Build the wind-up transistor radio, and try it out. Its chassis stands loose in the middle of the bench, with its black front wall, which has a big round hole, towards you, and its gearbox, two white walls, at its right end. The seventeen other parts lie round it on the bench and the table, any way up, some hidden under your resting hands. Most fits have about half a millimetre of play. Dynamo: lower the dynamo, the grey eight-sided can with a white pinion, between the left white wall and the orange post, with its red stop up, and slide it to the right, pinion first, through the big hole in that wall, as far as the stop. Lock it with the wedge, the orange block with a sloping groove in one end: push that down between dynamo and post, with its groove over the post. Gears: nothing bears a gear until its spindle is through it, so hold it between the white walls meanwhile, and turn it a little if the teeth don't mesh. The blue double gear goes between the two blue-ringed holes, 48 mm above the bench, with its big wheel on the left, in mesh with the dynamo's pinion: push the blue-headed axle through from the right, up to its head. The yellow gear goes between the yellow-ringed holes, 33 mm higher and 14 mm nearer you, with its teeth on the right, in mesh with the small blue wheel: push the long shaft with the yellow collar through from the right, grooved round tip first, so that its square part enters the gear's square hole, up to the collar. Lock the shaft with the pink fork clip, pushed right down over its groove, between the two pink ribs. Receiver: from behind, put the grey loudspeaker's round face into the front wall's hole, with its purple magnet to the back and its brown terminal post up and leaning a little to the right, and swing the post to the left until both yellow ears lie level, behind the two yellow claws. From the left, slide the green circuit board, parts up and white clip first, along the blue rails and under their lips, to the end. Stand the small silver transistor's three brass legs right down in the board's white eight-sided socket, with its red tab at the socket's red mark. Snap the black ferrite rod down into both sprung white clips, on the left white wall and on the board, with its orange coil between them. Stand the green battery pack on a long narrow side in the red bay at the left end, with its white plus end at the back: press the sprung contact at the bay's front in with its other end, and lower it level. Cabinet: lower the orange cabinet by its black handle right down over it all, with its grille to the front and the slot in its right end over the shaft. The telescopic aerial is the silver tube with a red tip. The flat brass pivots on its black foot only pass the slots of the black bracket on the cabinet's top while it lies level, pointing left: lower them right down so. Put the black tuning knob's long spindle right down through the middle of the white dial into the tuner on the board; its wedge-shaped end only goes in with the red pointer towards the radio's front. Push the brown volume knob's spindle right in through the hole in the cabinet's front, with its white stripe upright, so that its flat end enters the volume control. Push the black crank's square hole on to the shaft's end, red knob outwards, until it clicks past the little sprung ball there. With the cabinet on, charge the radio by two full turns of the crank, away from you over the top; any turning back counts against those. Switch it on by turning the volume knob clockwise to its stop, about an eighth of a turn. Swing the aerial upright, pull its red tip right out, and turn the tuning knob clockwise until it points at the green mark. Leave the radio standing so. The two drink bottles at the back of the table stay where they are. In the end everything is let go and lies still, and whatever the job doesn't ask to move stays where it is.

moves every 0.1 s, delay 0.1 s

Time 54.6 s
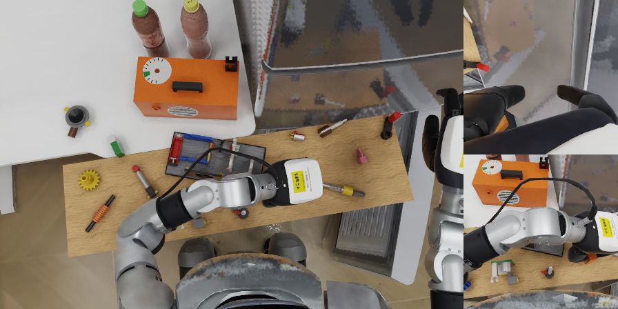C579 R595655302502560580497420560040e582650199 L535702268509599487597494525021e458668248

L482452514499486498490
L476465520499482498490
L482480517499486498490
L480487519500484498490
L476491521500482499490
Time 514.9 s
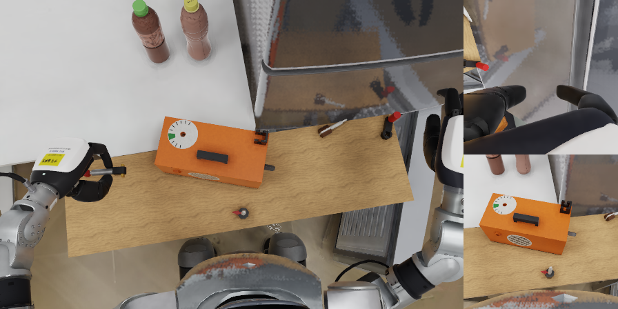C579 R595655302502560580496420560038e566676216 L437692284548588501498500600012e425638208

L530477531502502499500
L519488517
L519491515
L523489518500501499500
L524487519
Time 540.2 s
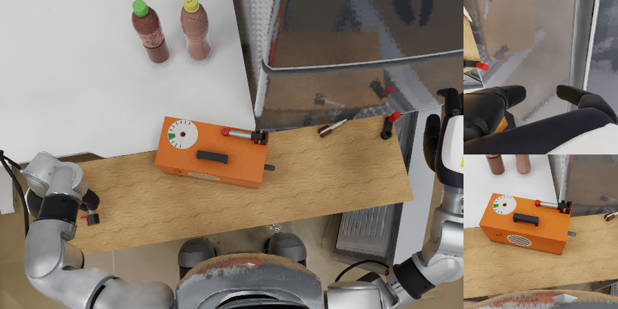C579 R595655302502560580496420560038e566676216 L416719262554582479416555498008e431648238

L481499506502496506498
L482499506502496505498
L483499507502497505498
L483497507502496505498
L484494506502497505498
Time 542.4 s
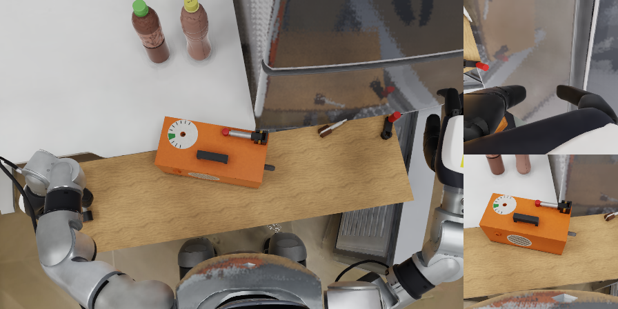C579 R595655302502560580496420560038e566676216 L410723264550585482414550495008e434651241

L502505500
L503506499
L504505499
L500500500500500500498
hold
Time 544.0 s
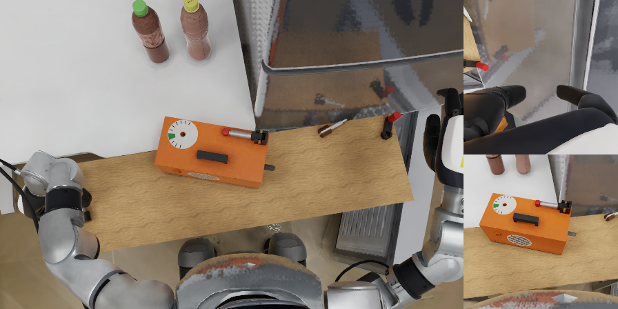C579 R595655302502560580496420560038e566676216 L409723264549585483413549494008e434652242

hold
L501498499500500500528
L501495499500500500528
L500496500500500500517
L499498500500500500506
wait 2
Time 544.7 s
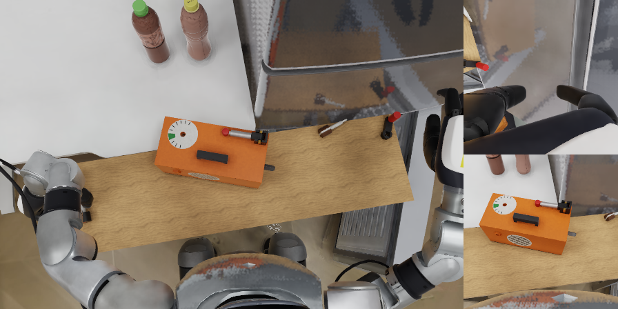C579 R595655302502560580496420560038e566676216 L409722264550585483413549494023e434651241

hold
hold
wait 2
L497495500
L496490500
L491479500
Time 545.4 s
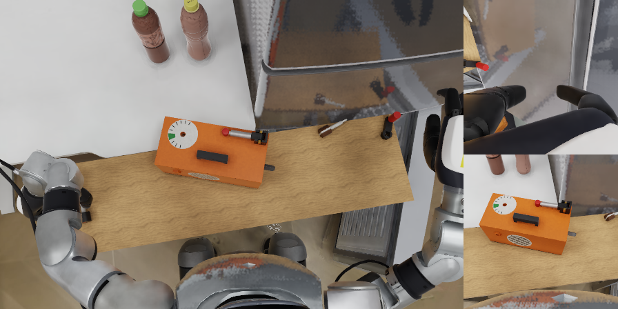C579 R595655302502560580496420560038e566676216 L408721264550585484414550493023e433650241

L487471501
L485467502500507501500
L486467503500513502500
L491477504501519502500
L497487507502523502500
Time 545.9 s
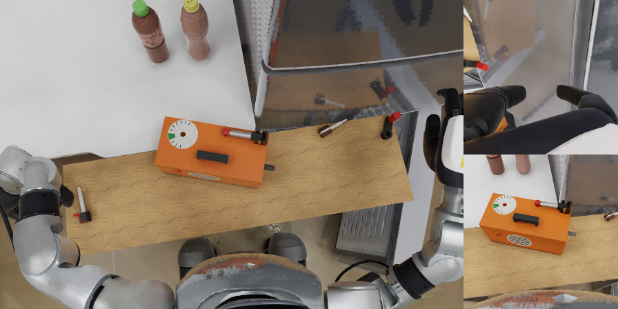C579 R595655302502560580496420560038e566676216 L402708264547586479412548503023e429643238

L502495509503524502507
L504497511505524501507
L506499510505524500507
L507500511506524500505
L508501511506524500506
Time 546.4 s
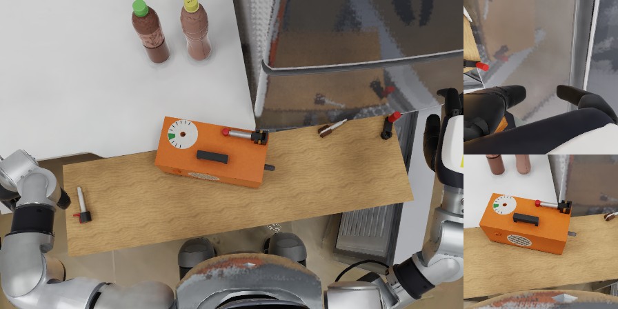C579 R595655302502560580496420560038e566676216 L402707265534588466418545534028e427640231

L508501512507524500505
L508500511507524500508
L508499512507524500507
L509499512507524500507
L509499511507524500505
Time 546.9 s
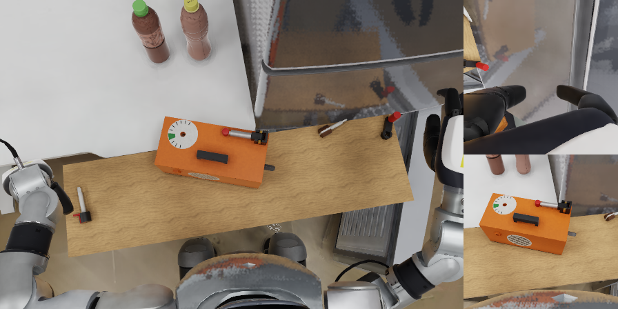C579 R595655302502560580496420560038e566676216 L403709265519590460434542563034e425636224

L509499510507524500506
L509498510507524500506
L510498510507524500507
L509498509507524499506
L510499509507523499506
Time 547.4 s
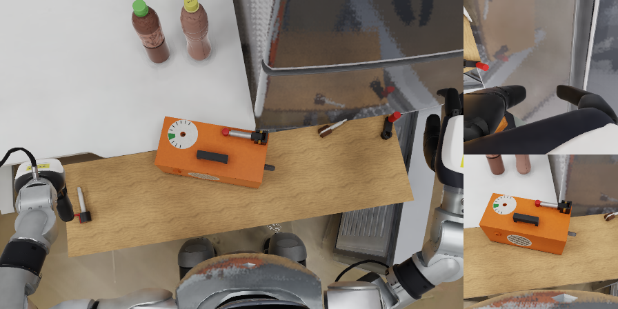C579 R595655302502560580496420560038e566676216 L405711264502592460460537584037e425629220

L510500508507523499505
L510500506507523500505
L508500502506524501500
L508501501506524500500
L508502500506523500500
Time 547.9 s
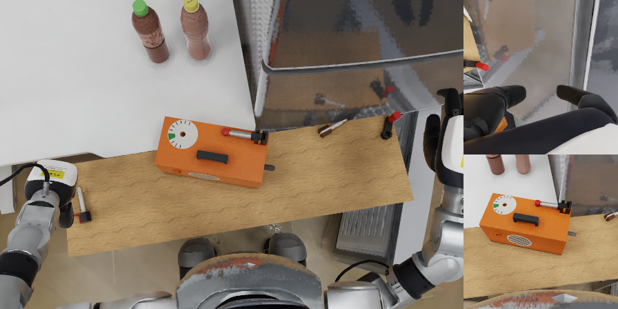C579 R595655302502560580496420560038e566676216 L407712263488594468491531595039e426622218

L507502498505523500500
L505501497505522501500
L506502495504523501500
L504502494504522502500
L503502493504522502500
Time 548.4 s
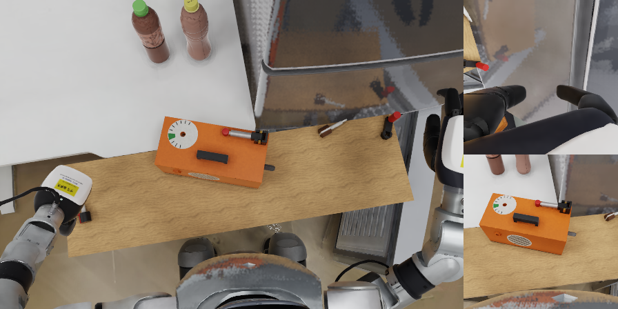C579 R595655302502560580496420560038e566676216 L410713261478595479525526593039e427619219

L503503492505522502500
L502503491505522502500
L501502490505522502500
L501502489504522502500
L502503488504522502500
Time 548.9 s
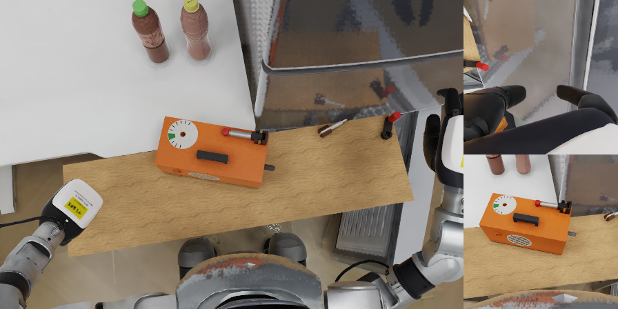C579 R595655302502560580496420560038e566676216 L412714256470595494555522580039e427620218

L503504488504521502500
L502504487504521502500
L502504487504521502500
L501505486504522503500
L501505487504522503500
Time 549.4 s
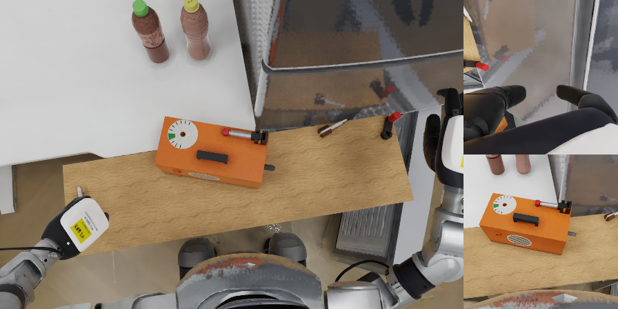C579 R595655302502560580496420560038e566676216 L414716252468594511579520558039e426623216

L501506487504522502500
L500506488503521502500
L499507489503521502500
L497506497502513502500
L495505504501505501500
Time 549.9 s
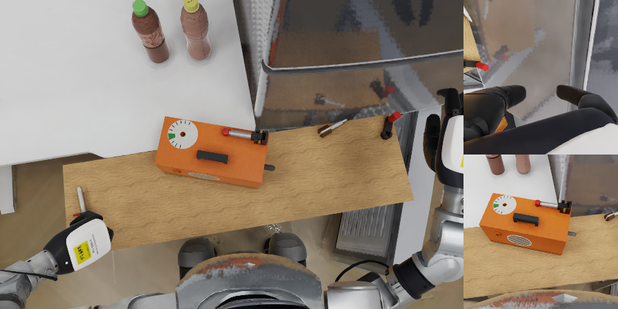C579 R595655302502560580496420560038e566676216 L416718248472592526593520531039e425628214

L494503507
L495503504
L496503504
L496503505
L497503506
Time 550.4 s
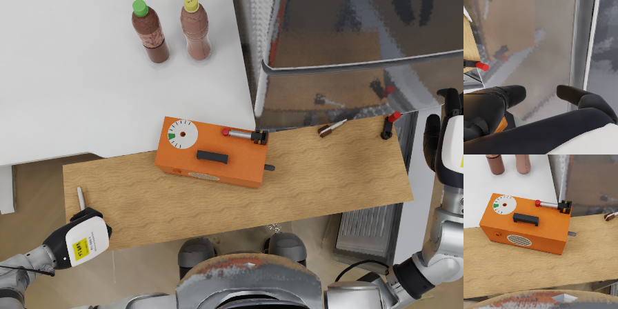C579 R595655302502560580496420560038e566676216 L414720252471592526593521529039e425632214

L496502504
L497501502
L498500501
hold
hold
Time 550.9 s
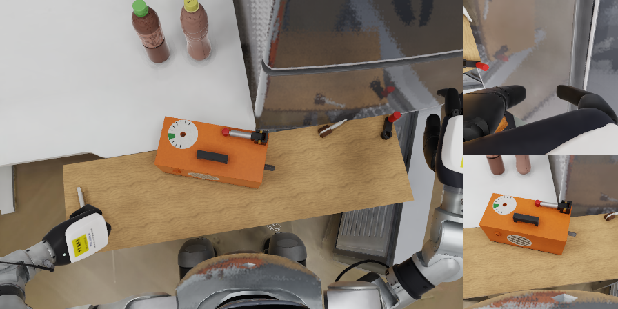C579 R595655302502560580496420560038e566676216 L413720253471592525593521529039e425633214

hold
hold
hold
hold
hold
hold
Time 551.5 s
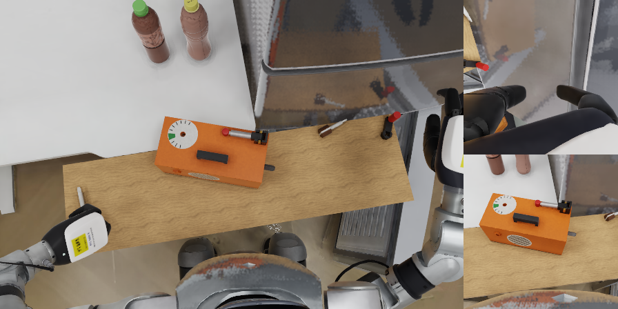C579 R595655302502560580496420560038e566676216 L413720253471592526593520531039e425633214

hold
hold
L499502501
L498504503501499500500
L497504504
L497502505
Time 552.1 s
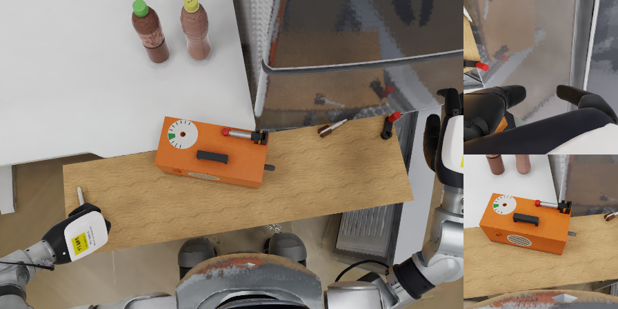C579 R595655302502560580496420560038e566676216 L413721254471592526592519533039e425635214

L497501505
L498501505
L498501505
L498501504
L498500502
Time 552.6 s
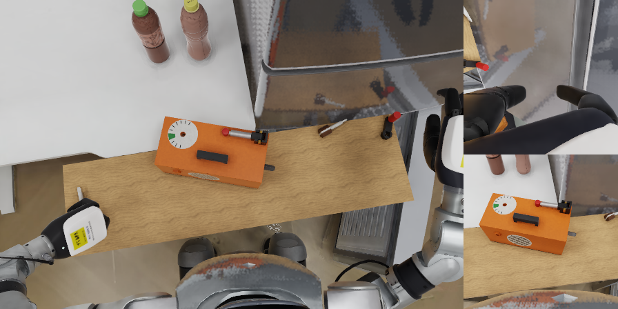C579 R595655302502560580496420560038e566676216 L412721257471592526592519533039e425636215

hold
hold
hold
L500502501500502501485
L500503501500503501485
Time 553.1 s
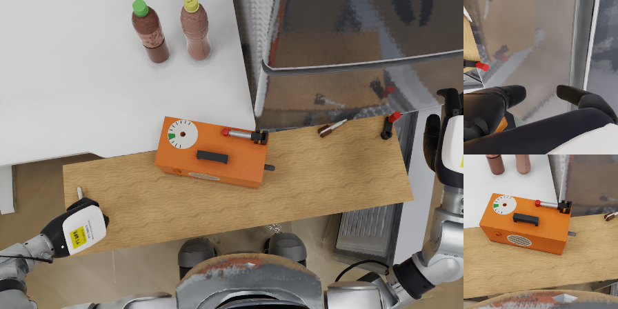C579 R595655302502560580496420560038e566676216 L411722257471592526593520532039e425637215

L500503500500502501492
L499502500
L500501500500501500474
L500501500500501500474
L500501499500500500480
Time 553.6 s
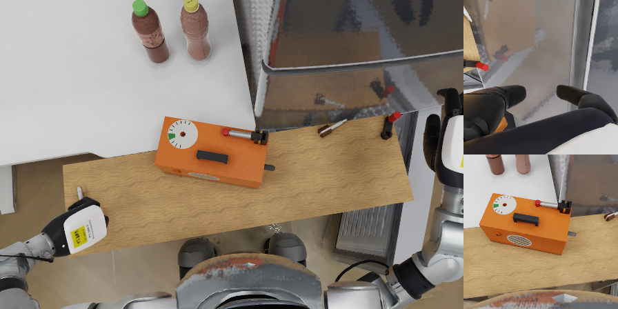C579 R595655302502560580496420560038e566676216 L411722257471592527593520531026e425638215

L500501499500500500480
L500501499500500500480
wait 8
L500497499
L500494499
L504487501498498497490
L507480506498495494490
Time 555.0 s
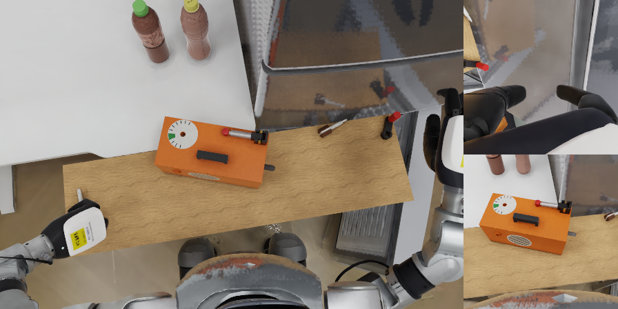C579 R595655302502560580496420560038e566676216 L412721256472592525593520530026e425636215

L513477511496491489490
L519476515496487484490
L522478516495485482490
L522478516495485482490
L522478517495485481490
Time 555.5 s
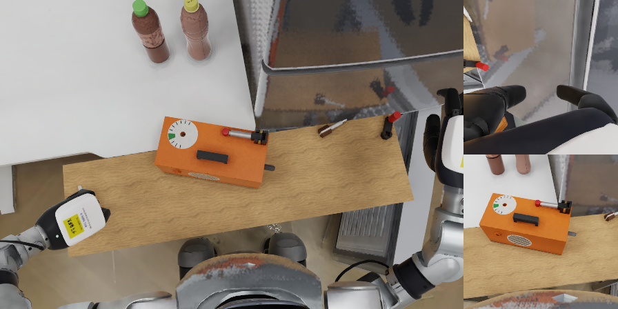C579 R595655302502560580496420560038e566676216 L418714260487598514589505546026e425632217

L521478516495485481490
L520478517495484482490
L521478517495484482490
L522477518496484481490
L521477519496484481490
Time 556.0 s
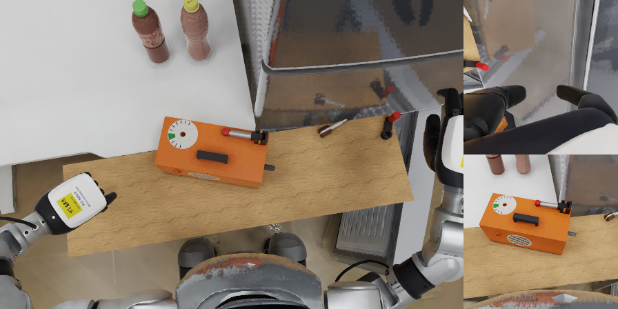C579 R595655302502560580496420560038e566676216 L427707264511599503575490565026e425632219

L522476520497485481490
L522476520497485481490
L522475521497484481490
L522474522497484481490
L523472524498484481490
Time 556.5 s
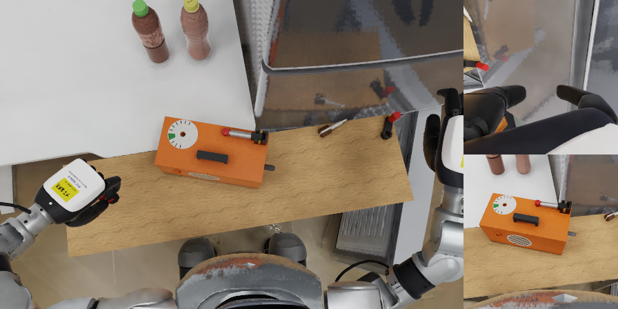C579 R595655302502560580496420560038e566676216 L435701269535594499554481582026e425633220

L524471524499485480490
L524470524499485480490
L524470523499485480490
L524470523498484480490
L523470524498484480490
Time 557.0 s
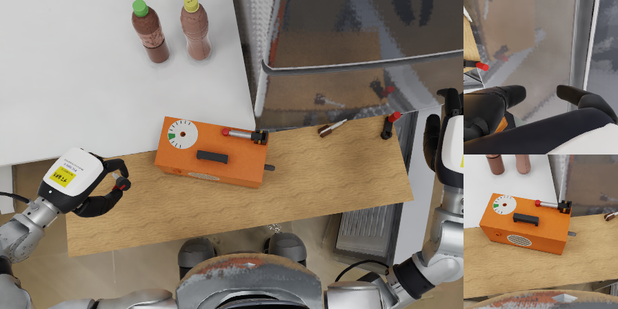C579 R595655302502560580496420560038e566676216 L443694275557582503528478594026e425631219

L523470525498484481490
L522471524498484481490
L521471523498483481490
L522472522498483480490
L521472522498484481490
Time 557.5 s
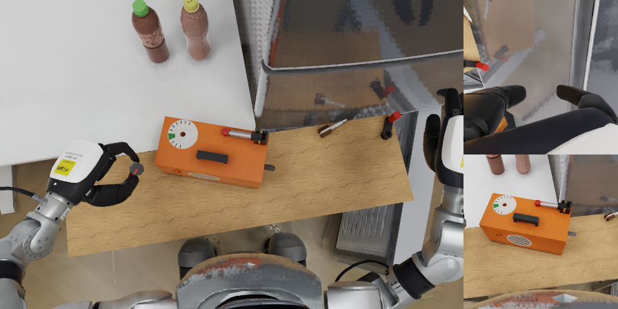C579 R595655302502560580496420560038e566676216 L452686282575565513499482598026e426626218

L521473521497484481490
L519476519497486483490
L518478517497487484490
L517480516498488486490
L516481515498489486490
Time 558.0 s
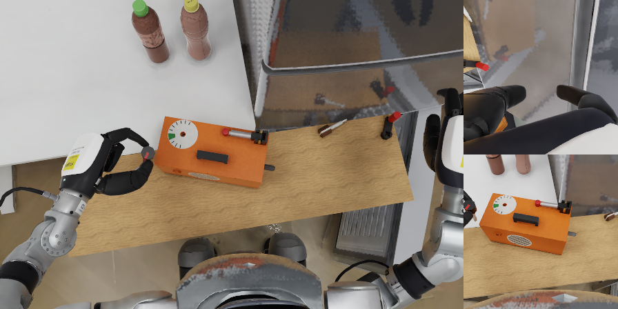C579 R595655302502560580496420560038e566676216 L459679288584548526474492596026e427622218

L514484513499491489490
L512486512501493491490
L514487510502496492490
L515487510502497492490
L513487508502499494490
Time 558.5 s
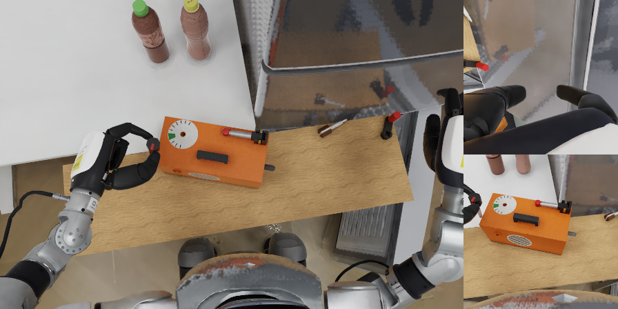C579 R595655302502560580496420560038e566676216 L461678292585539536461500592026e427621218

L511487506503500496490
L510487504504502498490
L510487504504503498490
L509488503504503499490
L509488503504503499490
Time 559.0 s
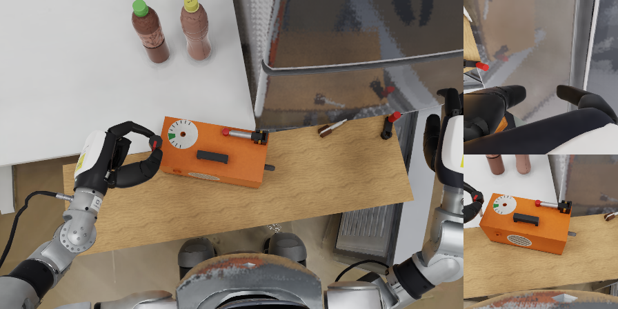C579 R595655302502560580496420560038e566676216 L463677292585536537460501592026e427622218

L506491503503502499490
L503493503
L501496502
hold
hold
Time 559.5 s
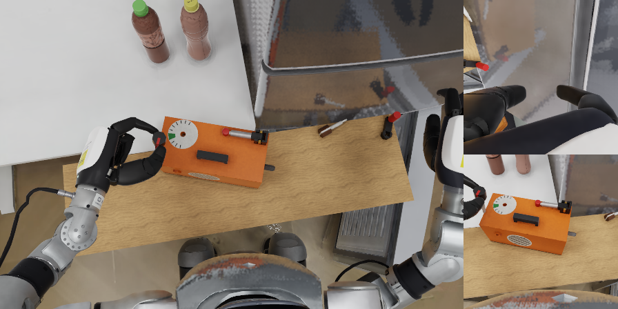C579 R595655302502560580496420560038e566676216 L464675293586535536462499592026e426623218

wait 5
L506500505501499497490
L512499511501498493490
L515500514501498491490
L514501513500498491490
L511502509500499494490
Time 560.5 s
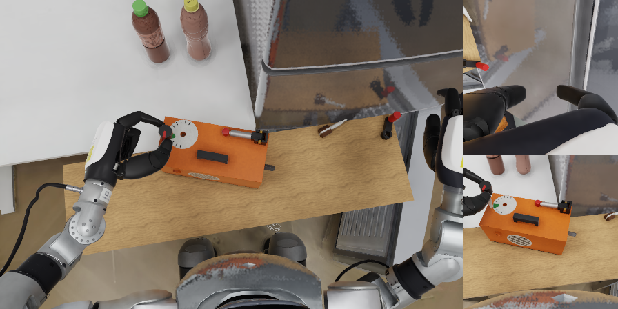C579 R595655302502560580496420560038e566676216 L469674297589525538460501592026e425628219

L508502508500499496490
L507501508500499496490
L508500507500499496490
L507500506500499496490
L506500505500499497490
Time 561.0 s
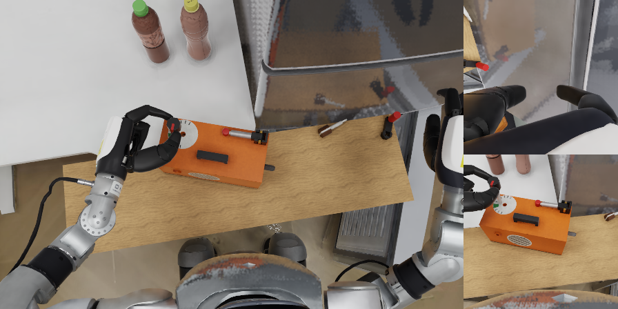C579 R595655302502560580496420560038e566676216 L472675301590519540459503591026e425635219

L504502503
L502505502
L501505501
L501504500
L502502499
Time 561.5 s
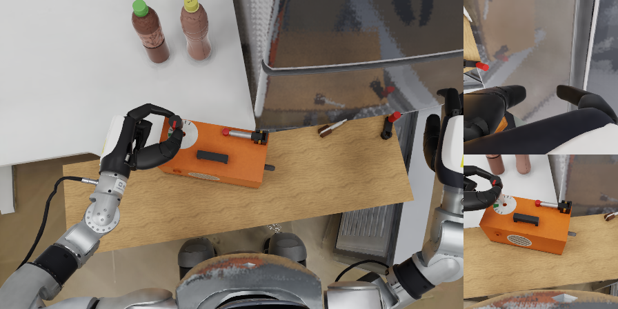C579 R595655302502560580496420560038e566676216 L472676302589517542457504590026e425637220

L503501499
L504501498
L504501498
L503501499
L502500499
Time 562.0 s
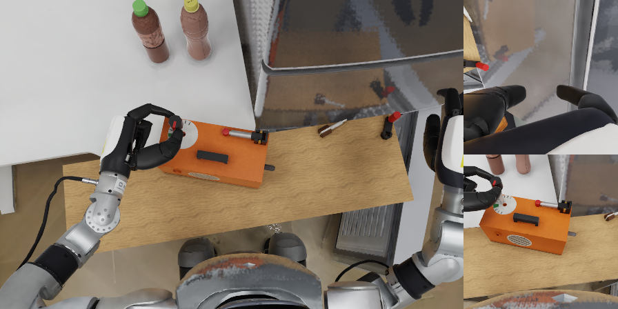C579 R595655302502560580496420560038e566676216 L472676302589517541458504590026e425638220

hold
hold
hold
Le500511490
Le502523482
L500494503e505532477
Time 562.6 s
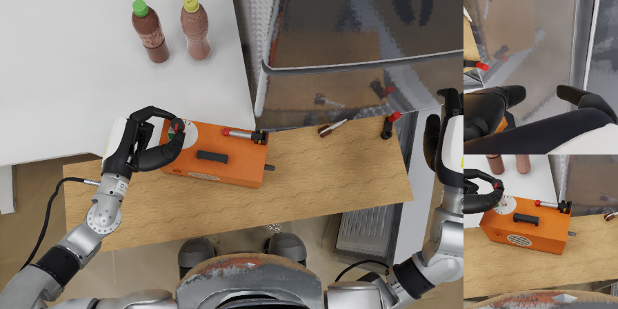C579 R595655302502560580496420560038e566676216 L473678301590516541458506590026e425641218

L499493505502501502490e508533479
L497495503e512536480
L495500500e516538479
L493504499
L492504499498497501490
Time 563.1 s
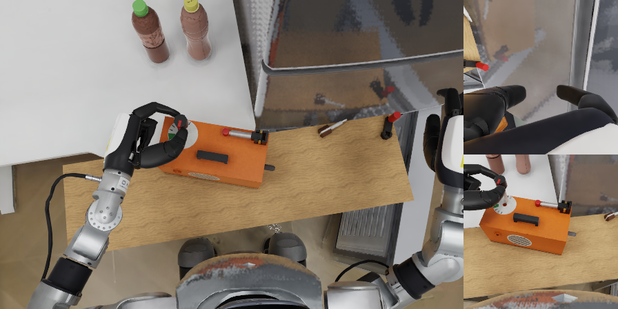C579 R595655302502560580496420560038e566676216 L474675302591516539460503592026e428653211

L493504498498498500490
L497503498
L498502499
L498502500
L499502499
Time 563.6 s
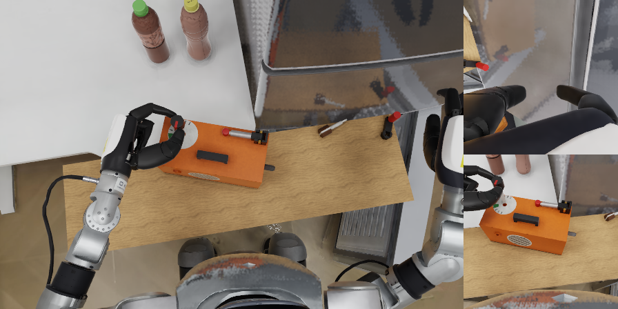C579 R595655302502560580496420560038e566676216 L473676302590517540459504591026e430656209

hold
hold
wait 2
L501501500
L501502500501500501490
L501505500
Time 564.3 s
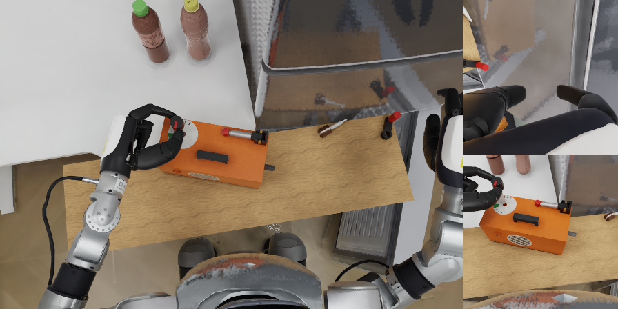C579 R595655302502560580496420560038e566676216 L473676302590517540459504591026e430656209

L501507500
L500508500
L500508500
L500505500
L501502500
